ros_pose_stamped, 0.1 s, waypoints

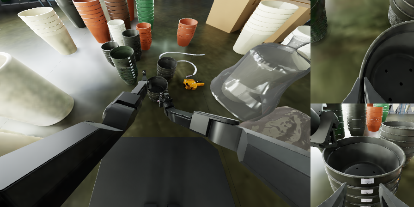R 634 -21 186, 93 33 -12, 33 -94 -1, 44. L 758 117 185, 71 2 -71, 3 -100 0, 5. Base. Camera 218 24 768, 50 1 -86, 1 -100 -1
right_pose: {position: {x: 0.6344, y: -0.0213, z: 0.1861}, orientation: {x: -0.739, y: -0.122, z: -0.652, w: 0.118}}
right_gripper: {position: 0.0444}
left_pose: {position: {x: 0.7579, y: 0.1166, z: 0.1845}, orientation: {x: -0.924, y: -0.013, z: -0.383, w: 0.003}}
left_gripper: {position: 0.0046}
base: {forward: 0.0000, left: 0.0000, turn_left: 0.000}

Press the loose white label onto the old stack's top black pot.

right_pose: {position: {x: 0.6323, y: -0.0238, z: 0.1885}, orientation: {x: -0.743, y: -0.124, z: -0.647, w: 0.118}}
right_gripper: {position: 0.0456}
left_pose: {position: {x: 0.7572, y: 0.1141, z: 0.1838}, orientation: {x: -0.924, y: -0.012, z: -0.382, w: -0.003}}
left_gripper: {position: 0.0000}
base: {forward: 0.0003, left: -0.0003, turn_left: 0.001}
